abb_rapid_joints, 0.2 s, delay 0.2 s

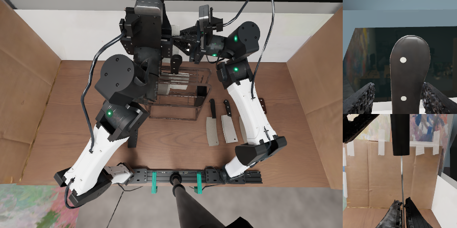R joints 19 102 114 14 -67 17, 357 33 570, 5 99 16, 99 -7 12, 2. L joints -45 83 115 -9 -36 16, 325 78 670, 94 -8 33, -7 -100 -4, 48. Camera -8 39 895, 38 -1 -93, 0 -100 1
T_ROB_R: MoveAbsJ [18.9,101.5,114.0,13.8,-67.3,17.3], vmax, fine, tool0;
T_ROB_R: g_MoveTo 2.4;
T_ROB_L: MoveAbsJ [-44.9,82.6,115.4,-9.3,-36.1,15.9], vmax, fine, tool0;
T_ROB_L: g_MoveTo 48.0;

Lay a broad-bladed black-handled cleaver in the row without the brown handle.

T_ROB_R: MoveAbsJ [18.9,101.5,114.2,14.1,-67.8,17.0], vmax, fine, tool0;
T_ROB_R: g_MoveTo 0.0;
T_ROB_L: MoveAbsJ [-44.2,84.5,115.0,-9.0,-35.2,16.2], vmax, fine, tool0;
